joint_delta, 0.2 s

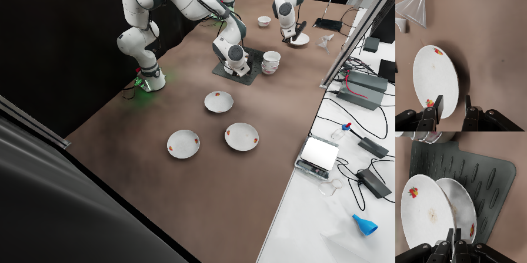R joints -7 24 28 -125 46 134 -39, 465 -215 100, -24 63 -74, 24 -70 -67, 5. L joints -33 49 0 -79 40 109 -38, 654 297 78, 15 60 -78, -19 -76 -62, 34. Camera 850 -1139 860, -36 42 -83, 83 55 -8

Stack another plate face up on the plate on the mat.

R501490507481520521492495 L502491500485499508503501
